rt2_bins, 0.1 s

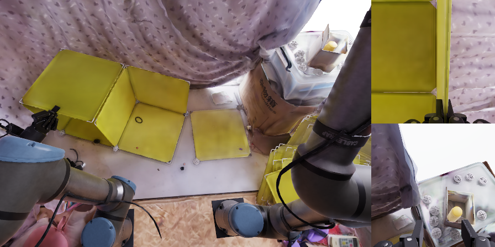R 517 -539 846, 54 -24 -81, -35 -93 5, 49. L 507 482 368, 87 -49 0, 0 0 100, 5. Camera 64 -7 1098, 41 -8 -91, -9 -99 5

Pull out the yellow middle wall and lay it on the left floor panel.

0 128 128 128 128 128 128 112 128 128 131 129 128 128 255
